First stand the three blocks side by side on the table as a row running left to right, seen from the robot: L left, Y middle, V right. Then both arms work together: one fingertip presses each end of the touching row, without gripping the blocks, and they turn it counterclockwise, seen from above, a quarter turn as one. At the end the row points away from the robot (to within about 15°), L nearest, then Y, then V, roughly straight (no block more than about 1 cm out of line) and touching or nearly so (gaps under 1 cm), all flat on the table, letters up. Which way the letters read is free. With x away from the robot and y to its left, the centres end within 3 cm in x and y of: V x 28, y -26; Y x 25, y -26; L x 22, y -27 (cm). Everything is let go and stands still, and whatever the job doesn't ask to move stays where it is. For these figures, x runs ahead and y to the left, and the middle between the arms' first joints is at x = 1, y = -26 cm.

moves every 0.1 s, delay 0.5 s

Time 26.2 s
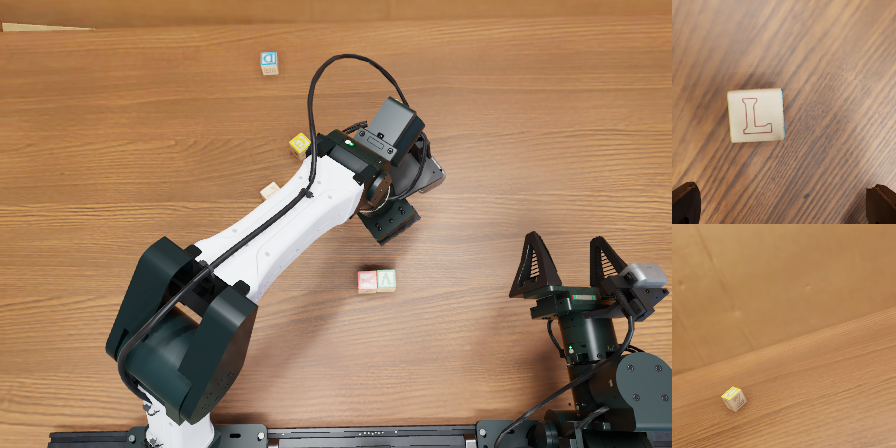C571 R573649297495501600594534504098 L522682317528595516553499415065

L498502507502498501500
L497501505
L497501504
L497501504
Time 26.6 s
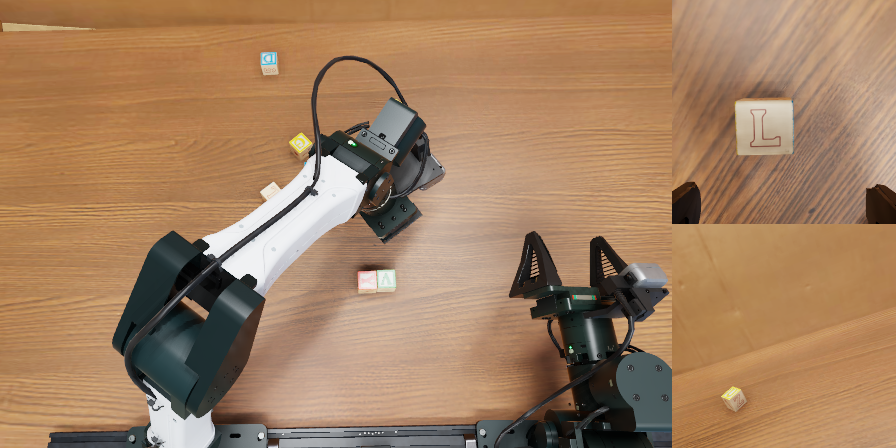C571 R573649297495501600594534504098 L523684319528594517556499417065

L497501504
L497501504
L497501504
L497501504
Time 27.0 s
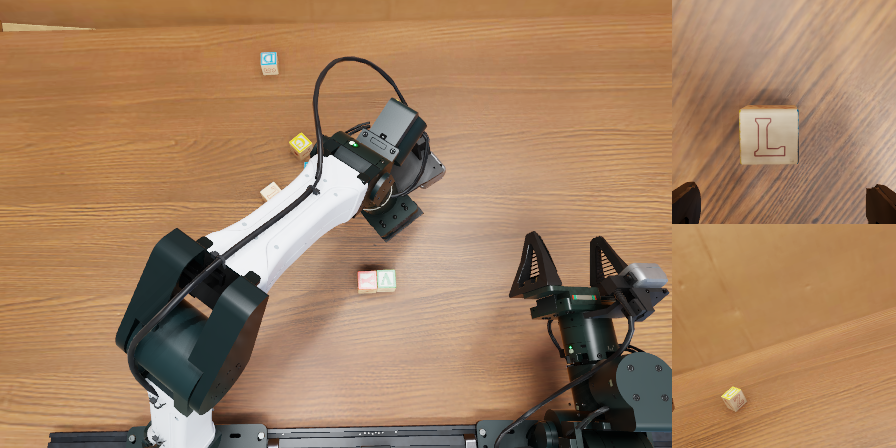C571 R573649297495501600594534504098 L523684319528594518556499417065

L498500503
L499499502
L500499502
L500499502
L500499502
L500499502
L500499502
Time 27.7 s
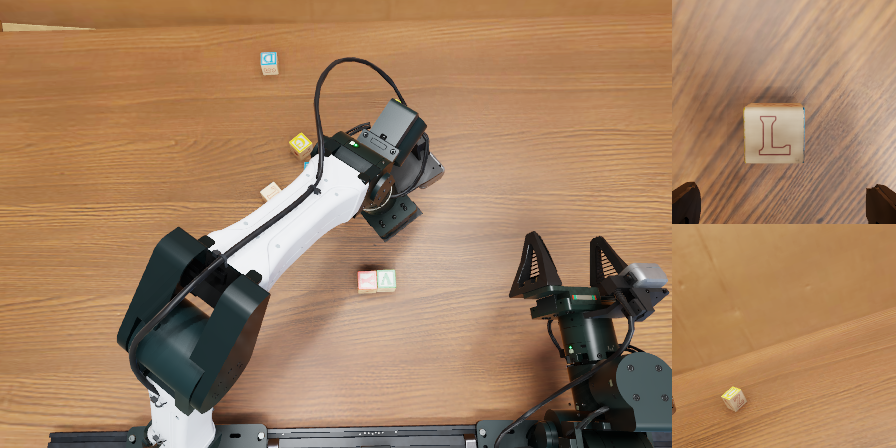C571 R573649297495501600594534504098 L523685320527594519557500418065

L501498501
L501498501
L501498501
L501498501
L501498501
L501498501
L500498502
L500498502
L501498501
L501498501
L503511502500499501500
L505525504499499501500
L505533503498499502500
L505534500497499502500
L505526499
L505521499
L503514498
L502508499500500500500
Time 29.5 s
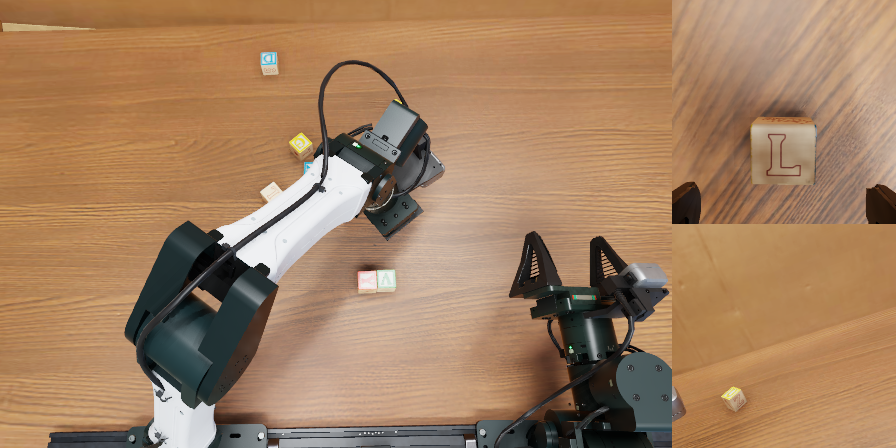C571 R573649297495501600594534504098 L524690322526594520558501418065

L502502499501500499460
L501501498500500500460
L499502495499500501470
L499502495499500501484
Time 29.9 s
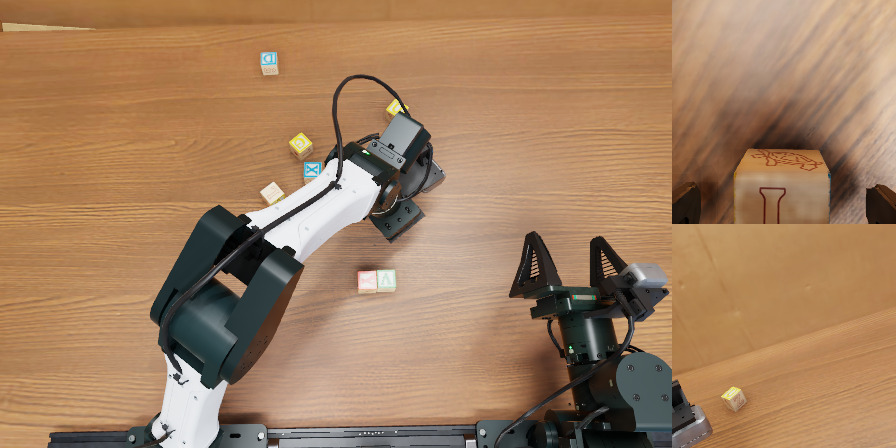C571 R573649297495501600594534504098 L525698323525595519558500419065

L499502495499500501485
L498502495499500501485
L502479499501500499490
L505456504504500497490
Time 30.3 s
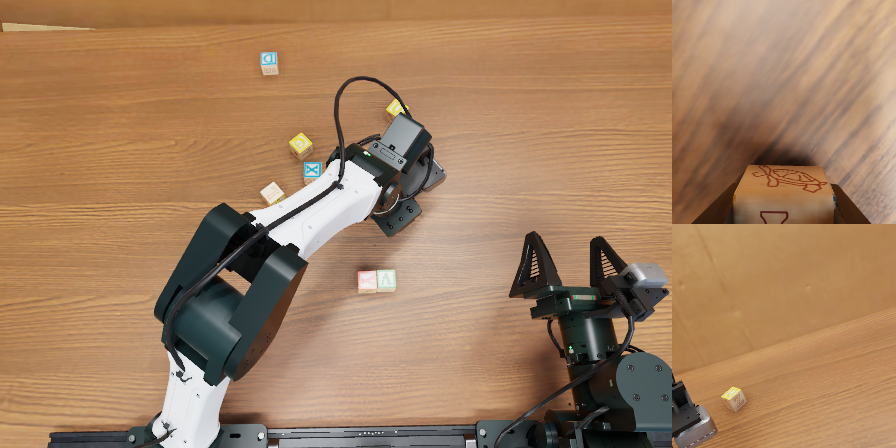C571 R573649297495501600594534504098 L526698324526594520558501419030

L505434507506503495490
L505416510508506492490
L505429509508506492490
L495454495505509494490
L480478480500512498490
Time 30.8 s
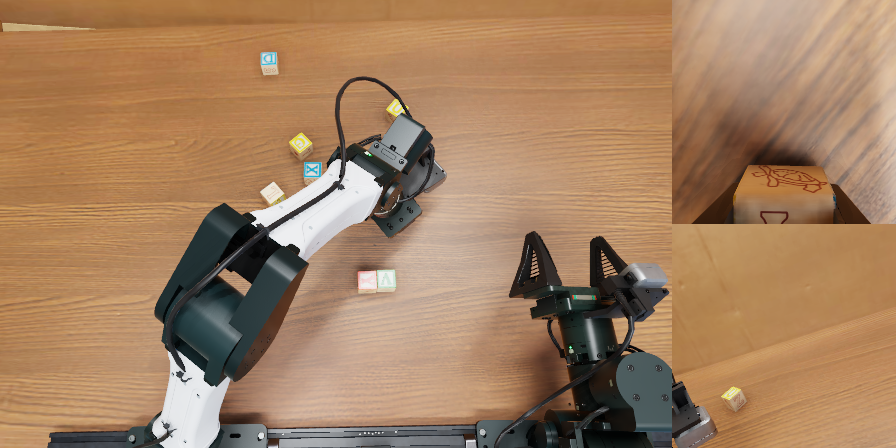C571 R573649297495501600594534504098 L525697322524595518558500419030

L469490468496514501490
L472493471496513501490
L474493469499515499490
L473494466500517498490
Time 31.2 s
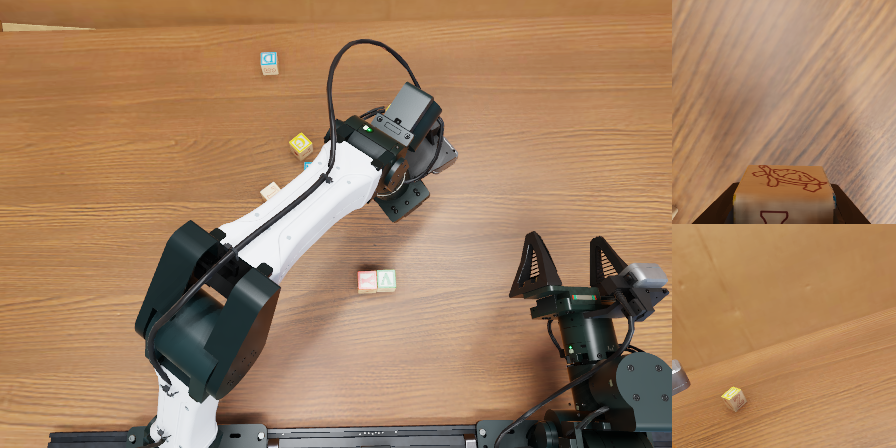C571 R573649297495501600594534504098 L528678325529593523555503417030

L469494462501518497490
L477492471502515496490
L477493470501516496490
L476496467501518496490
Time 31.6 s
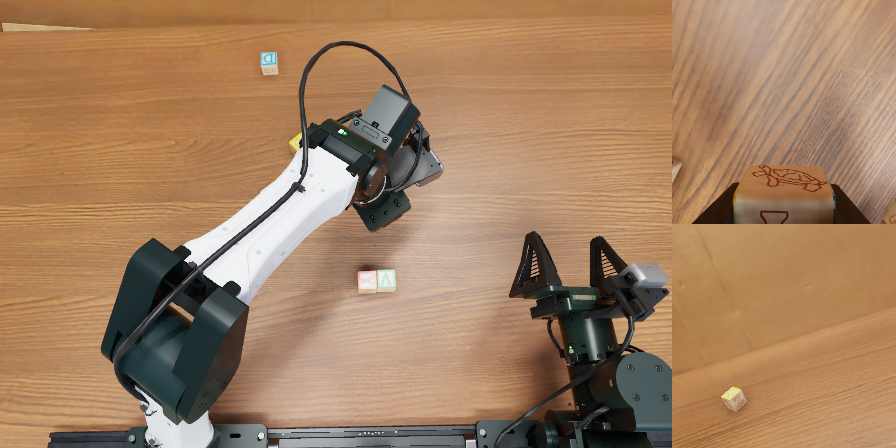C571 R573649297495501600594534504098 L519678317528595516546502411030

L472498463501520497490
L480497472501516496490
L485501473501516496490
L487507472499515497490
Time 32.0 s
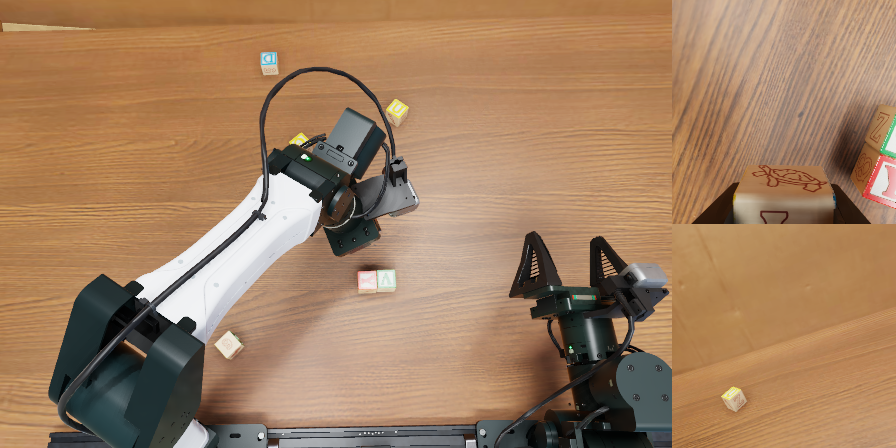C571 R573649297495501600594534504098 L510677308530595512533502406030

L488509472499515497490
L490506477500513496490
L494502483501510496490
L499502488501507496490
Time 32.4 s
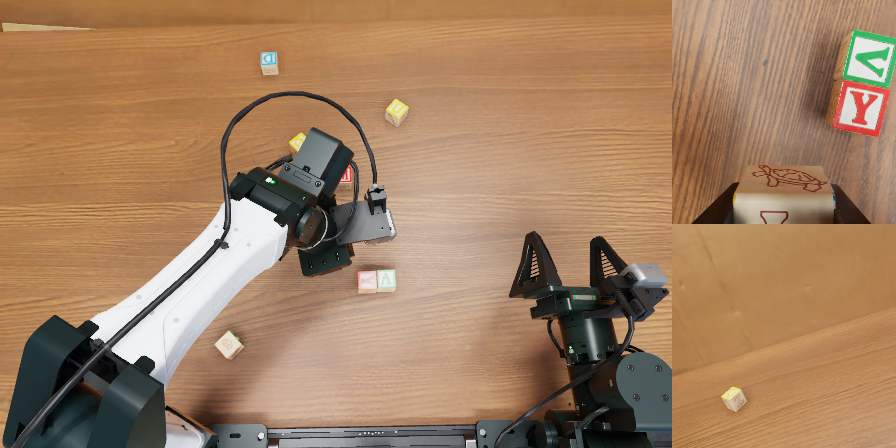C571 R573649297495501600594534504098 L503678300532594509519503402030

L503504492500505496490
L504506491499504496490
L505508490498504497490
L505510489497504498490
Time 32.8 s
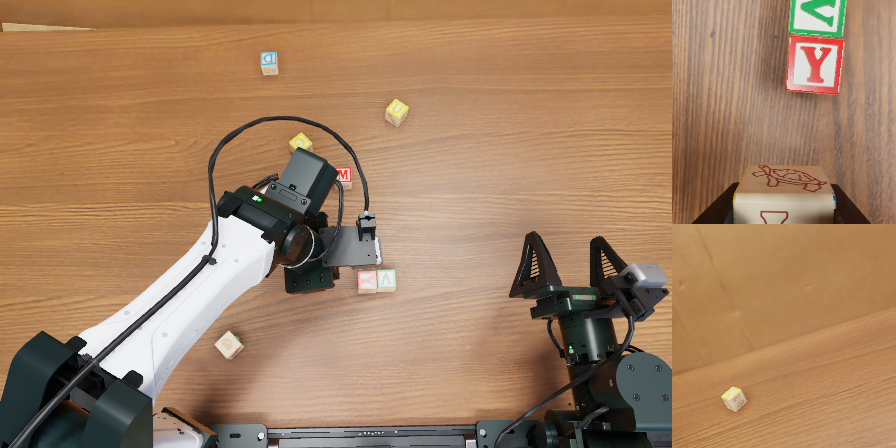C571 R573649297495501600594534504098 L499681294532595504507502400030

L505512489497503498490
L505513488496503498490
L502511487496503499490
L501508487496503499490
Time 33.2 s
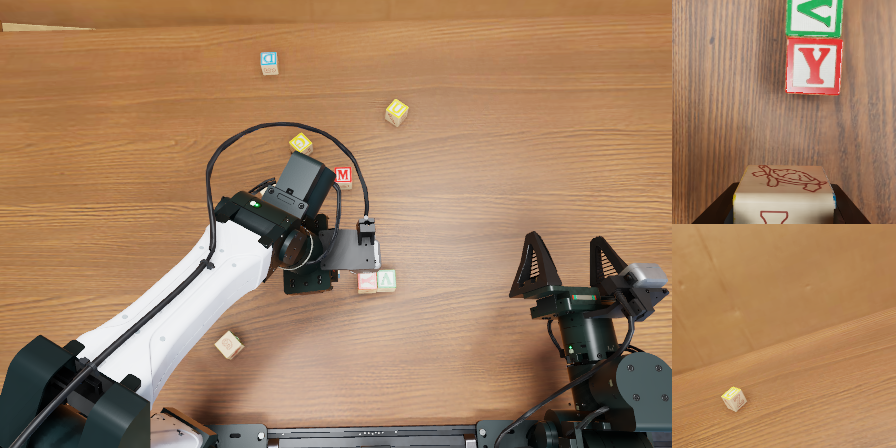C571 R573649297495501600594534504098 L500682295534594507505505400030

L500507488496502499490
L500506488496502498490
L500506489496502499490
L500506488496502499490
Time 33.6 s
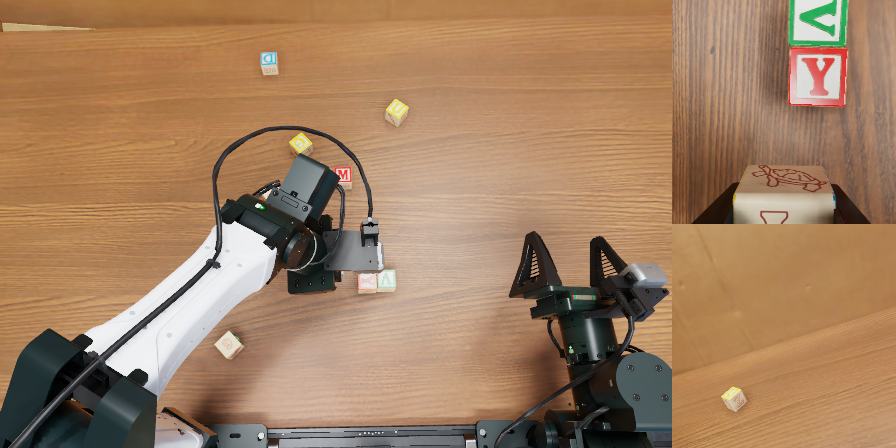C571 R573649297495501600594534504098 L501683295534594507504506400030

L500506489496502498490
L500506489496502498490
L500506489496502498490
L500506489496502498490
L500506488496502498490
L501504491497502499490
L501502494
L500501496
L500501496
L500501496
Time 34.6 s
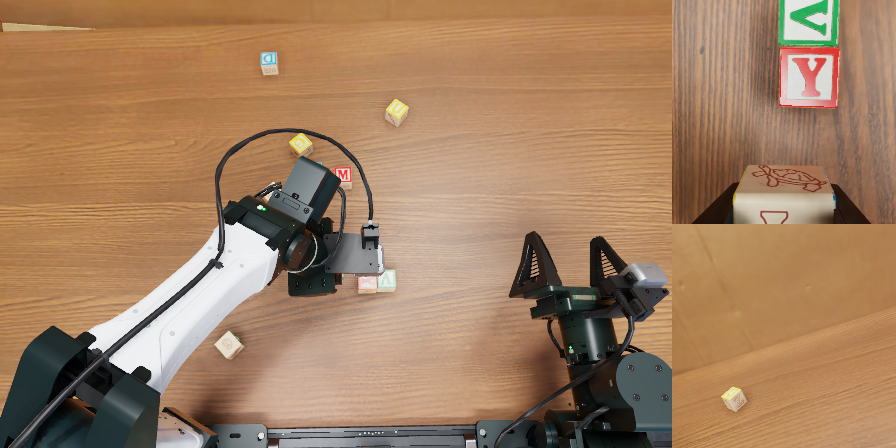C571 R573649297495501600594534504098 L501684293535594505504504400030

L500501496
L500501496
L500501497
L501500498
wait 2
L502510499498500501490
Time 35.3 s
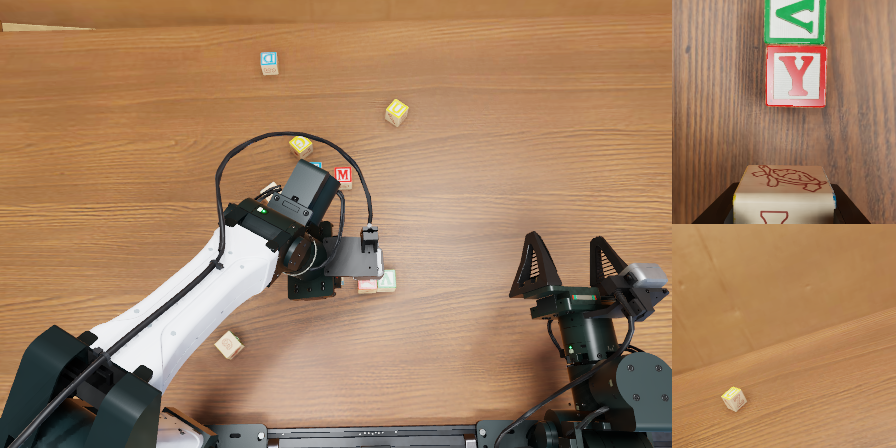C571 R573649297495501600594534504098 L501685293535594504503503400030

L503520499496500503490
L503526498495500504490
L502526498495500504490
L505519500497499503490
L508515501
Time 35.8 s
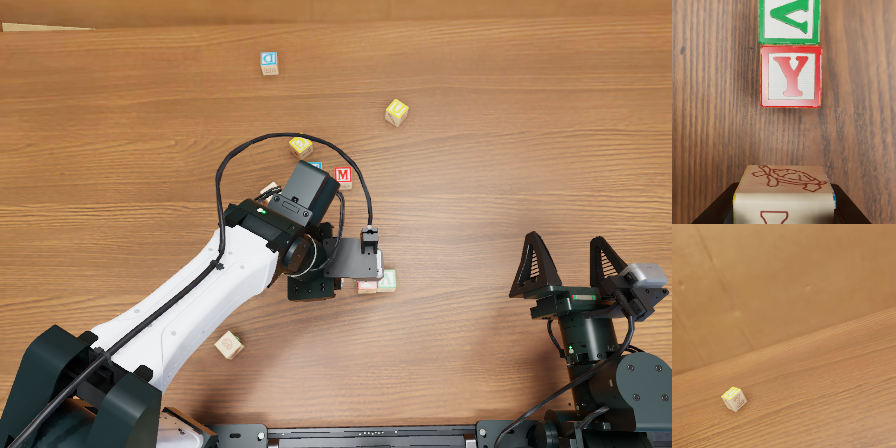C571 R573649297495501600594534504098 L502685292536593503502502400030

L509510502501498502490
L508506503502498501490
R490508499494495500460 L504504504501497501490
R481517498489489499460 L500504503501497502490
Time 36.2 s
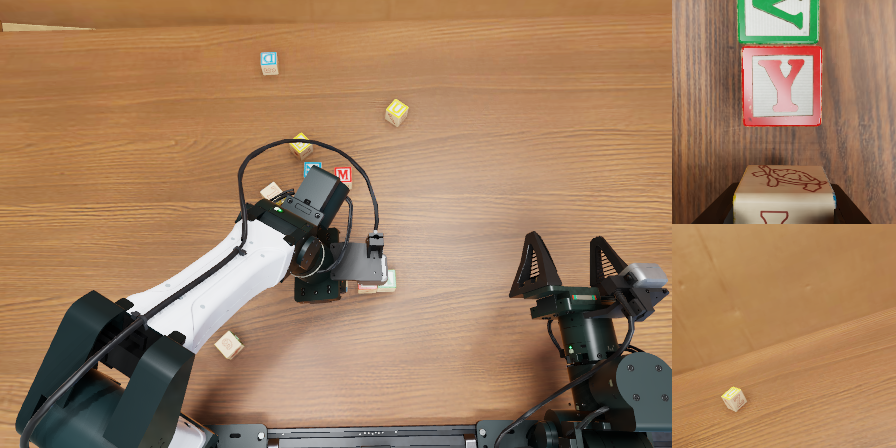C571 R573649297495501600594534504098 L503693292533595497500497400030

R473521497485484499460 L499503503500497502537
R469516496485482498460 L499502503501497502537
R465515495486480497460 L498502503501498502523
R465516495486480496473 L498502503501498502500
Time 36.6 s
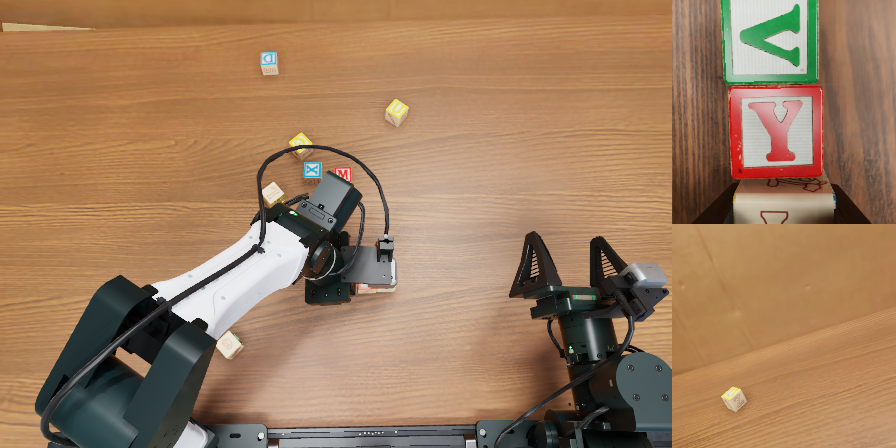C571 R572650297495503600594534504076 L507695291533594497499498400030

R466517495486480495490 L498502503501498502500
R467517495486480494500 L498502503501498502500
R470514496488482494500 L500488507503498501500
R474512496490484494500 L503473511505498499500
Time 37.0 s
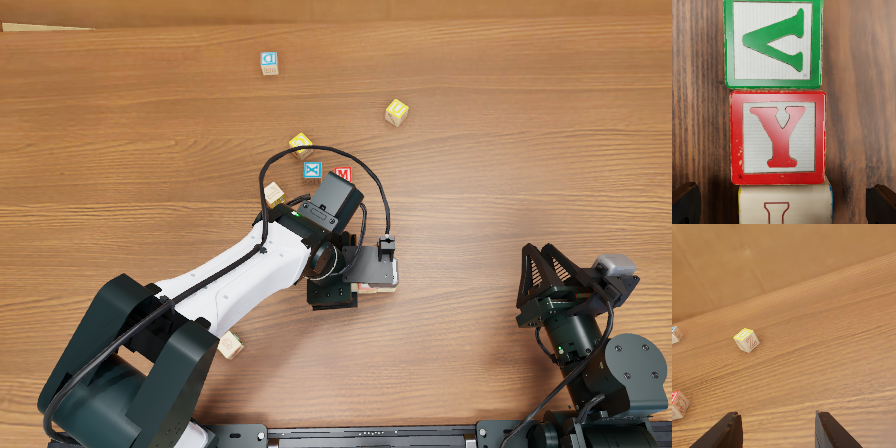C571 R564659296479523595593535512011 L507696291534594498500497400065

R477509496492485495500 L506459516508498497500
R484502498496489496500 L509459520510498496500
R481503498495488496500 L505453521510500493500
R477506498494486495500 L496452515506501493500
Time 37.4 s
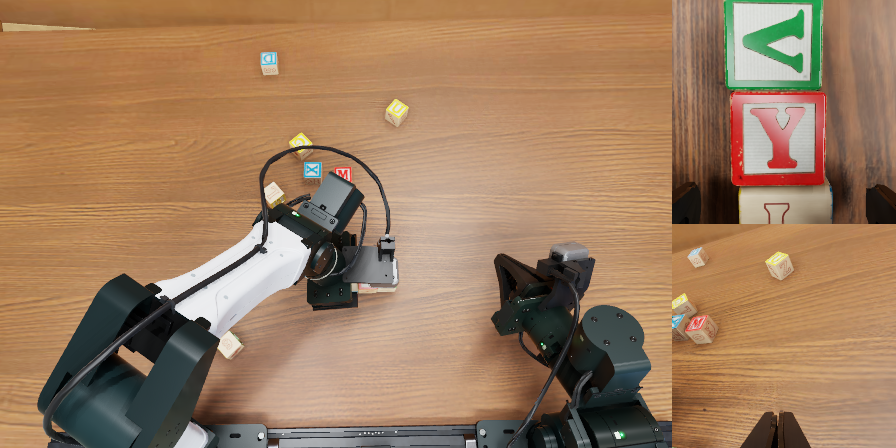C571 R554668294464542583591534523000 L507696292533594498500497400065

R479507499494487495500 L495454514506502493500
R479508499494487494500 L488467509505507489460
R478506500494486494500 L479482498502512488460
R479505501495486494500 L476492491500513489460
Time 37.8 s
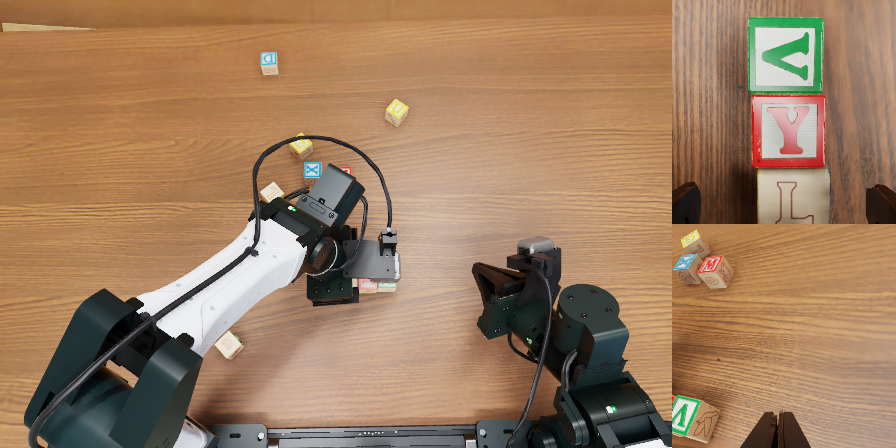C571 R549673293457552573590533530000 L507689293534594500501500400065

R478510501494485493500 L475501488499518487540
R475514500493482492500 L476505491500521484540
R475516500493482491500 L487512496501522483470
R479514501495483493500 L501519496500522484460
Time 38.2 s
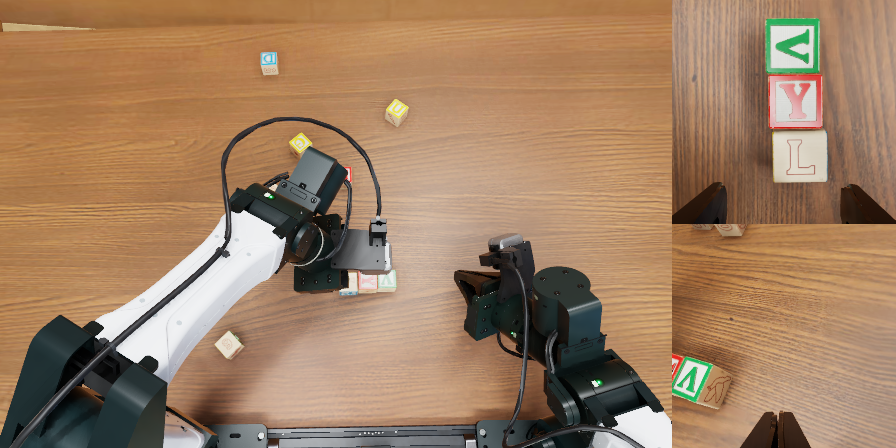C571 R543679291452564559588531537000 L502681294540592499498500400026

R483509502497486494500 L509520495499519485475
R487505502499489496500 L507512497500513488494
R488503501500492498500 L507508501501508491500
R490503501501495500500 L507506502502504494500
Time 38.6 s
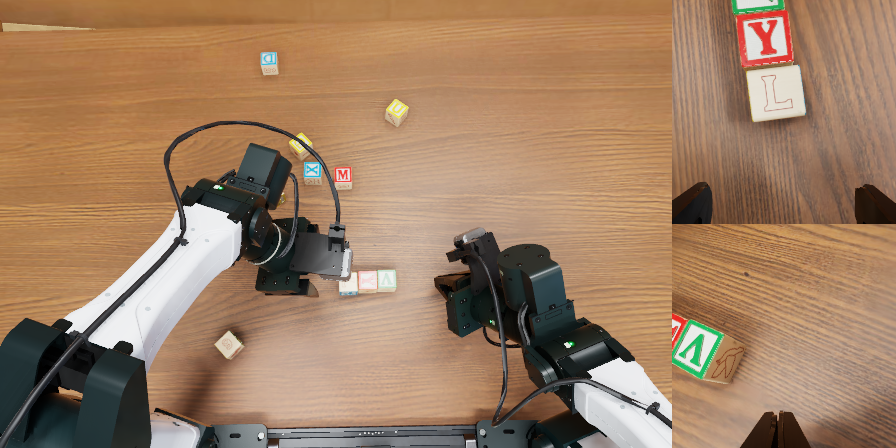C571 R536687290451577542584529546000 L493683292549587490483498402025

R490503502501496501500 L507506502501502496500
R491503502502497501500 L506506499499501497500
R493504500 L506507498
R494505499 L506508497
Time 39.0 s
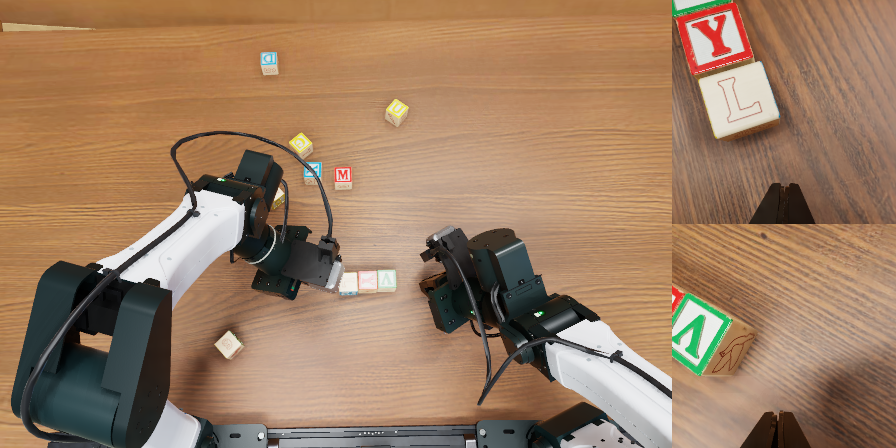C571 R533691290452581533581526553000 L495690290555581478467498406000

R495508497 L507507497
R497508496 L505505498
R500507495 L504502498
R502506495 L503501498
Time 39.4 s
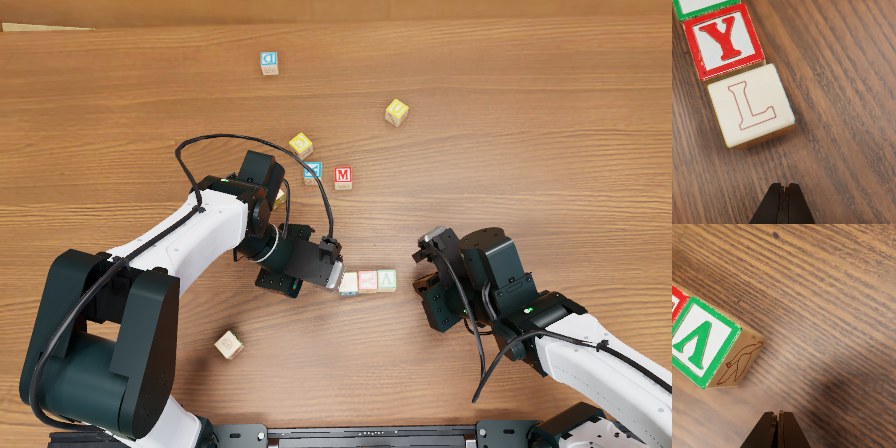C571 R530692291450580533579526556000 L496692291556580479466500406000

R502506495 L502500498
R502506495 L502500498
R502506495 L502500498
R502506495 L502500498
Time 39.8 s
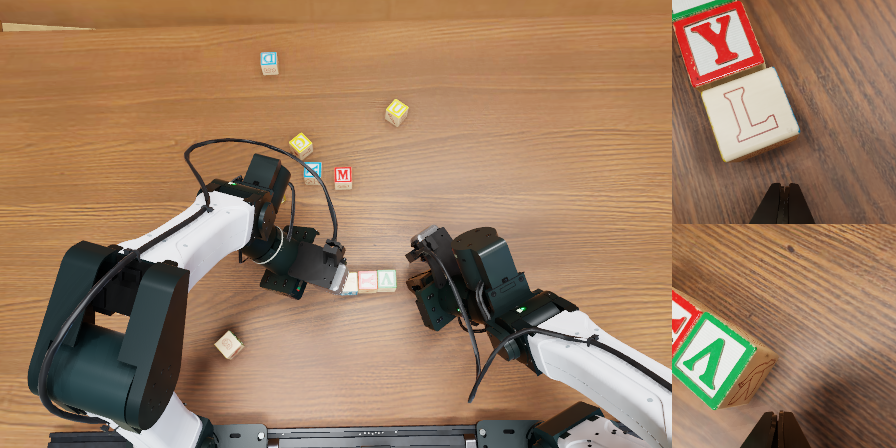C571 R529693291449580533578526557000 L498694291556580479464500407000

R502506495 L502500498
R502505495 L502500498
R502505496
R502505496
R502505496
R502504496
R502504496
R502503497
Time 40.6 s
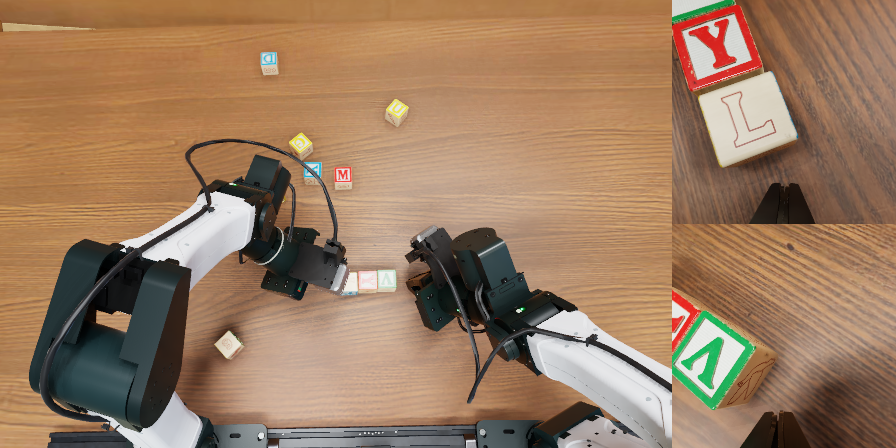C571 R529693291450580533578526557000 L498694290557579478465499406000

R501503497
R501503497
R501503497
R502503497
R502503497
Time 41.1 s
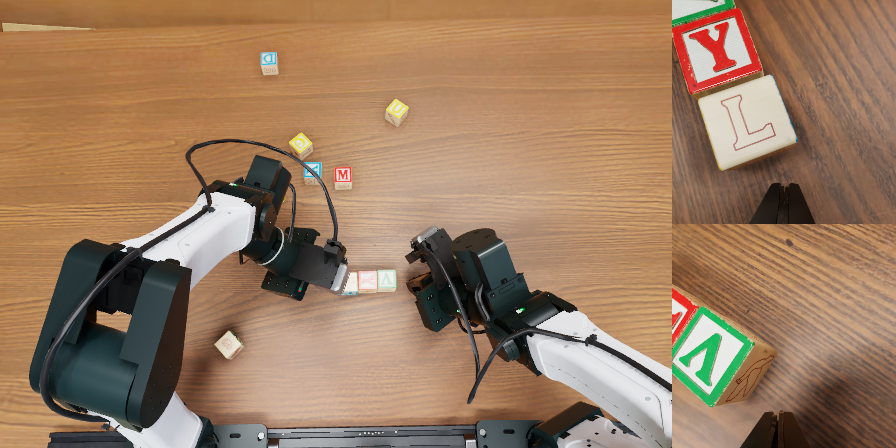C571 R529694291450580533578526557000 L498694290558579478465499406000

R501502498
R501502498
R501502498
R501502498
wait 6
R494496508 L503500502501501500500
R487491517501500500500 L507499503
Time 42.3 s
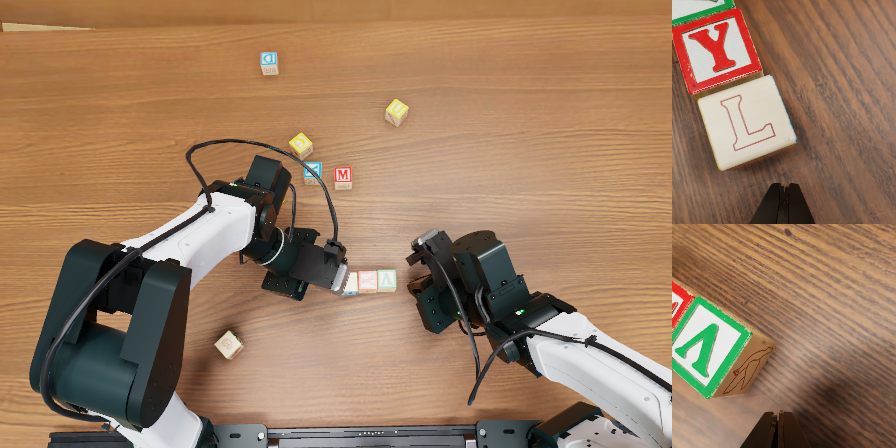C571 R529694290450580532578526556000 L498694290558579478465499406000

R485490520 L506499503
R485488521503500502500 L504498505
R488491513503501501500 L502497506
R487491510503500501500 L501497506
R487489510503501502500 L505497507
R487489511503501502500 L508497508503500500500
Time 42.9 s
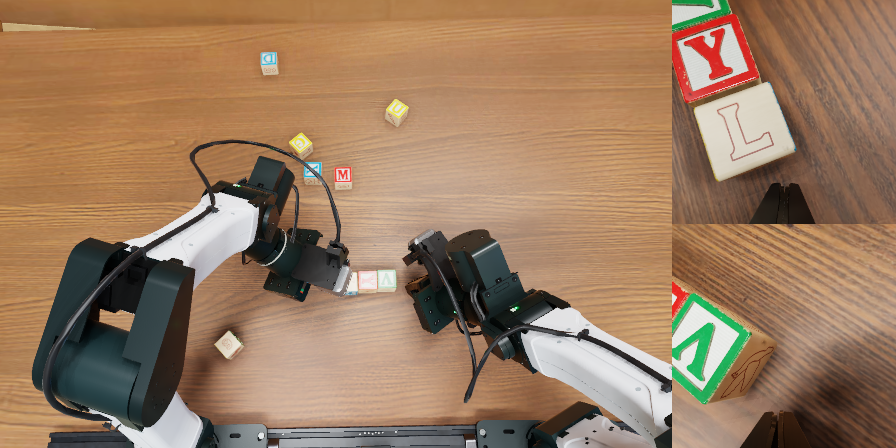C571 R527695292451581531578526557000 L500695290557579477464499407000

R488490511503501502500 L510496508
R488490511503501502500 L509496508
R487488510503499503500 L508495509503500499500
R486486508503498504500 L508494509503500498500
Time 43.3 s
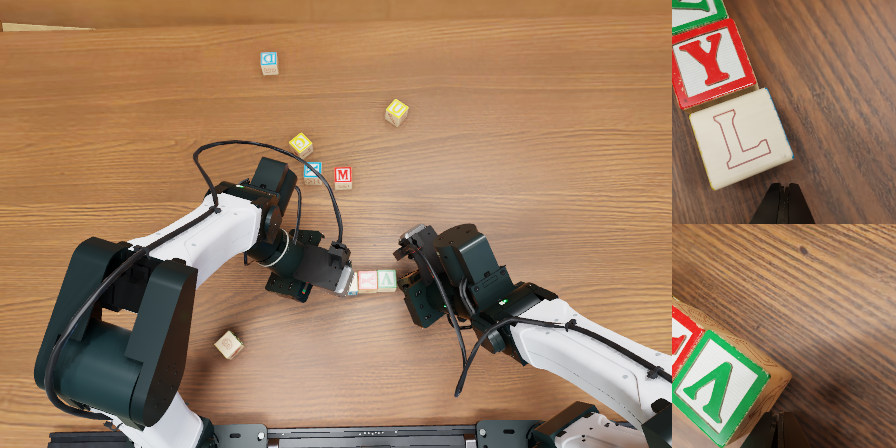C571 R525695292451581530578526557000 L500695290557579477464498407000

R484485507502497506500 L508493509503501497500
R482484506502496507500 L509492509503501496500
R479483505502495508500 L511491508503501495500
R477482504502493509500 L513489508503501494500
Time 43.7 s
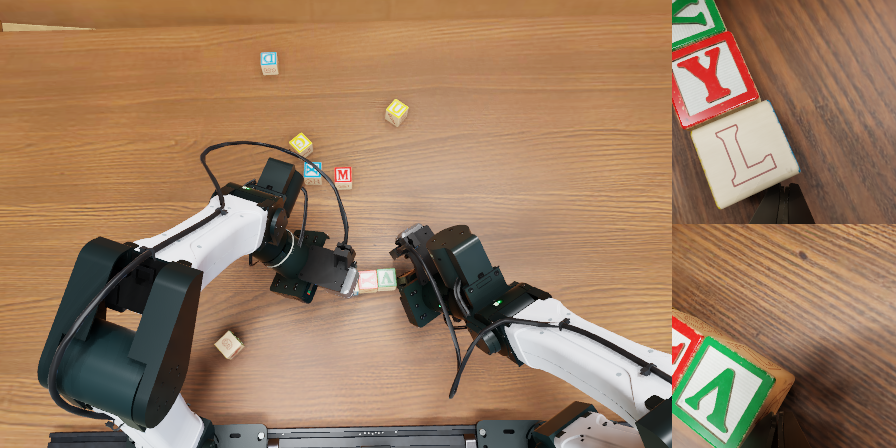C571 R525696292454582532580524555000 L501695289557579477464498407000

R475481502501492510500 L515488507503502493500
R472480500501491511500 L518486507502502492500
R475482502499488511500 L516485502503498492500
R478484505498486511500 L514484497503495492500
